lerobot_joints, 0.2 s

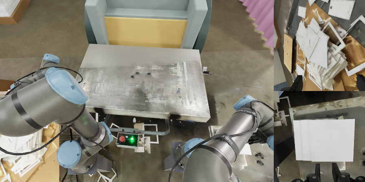R joints -144 -64 -135 -79 90 -46, 46 -581 152, -5 9 -99, -14 -99 -8, 23. L joints -55 -93 -123 -73 138 -24, 271 574 167, -59 49 -64, 49 -42 -76, 88. Camera -105 -29 972, 50 1 -87, -2 -100 -2
{"right_j1.pos": -143.6, "right_j2.pos": -64.3, "right_j3.pos": -134.7, "right_j4.pos": -78.5, "right_j5.pos": 90.5, "right_j6.pos": -45.7, "right_grip.pos": 26, "left_j1.pos": -54.5, "left_j2.pos": -93.3, "left_j3.pos": -122.6, "left_j4.pos": -73.2, "left_j5.pos": 138.0, "left_j6.pos": -23.8, "left_grip.pos": 100}

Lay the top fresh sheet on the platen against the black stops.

{"right_j1.pos": -148.7, "right_j2.pos": -77.3, "right_j3.pos": -125.8, "right_j4.pos": -84.9, "right_j5.pos": 94.4, "right_j6.pos": -53.2, "right_grip.pos": 26, "left_j1.pos": -54.5, "left_j2.pos": -93.3, "left_j3.pos": -122.6, "left_j4.pos": -73.2, "left_j5.pos": 138.0, "left_j6.pos": -23.8, "left_grip.pos": 100}
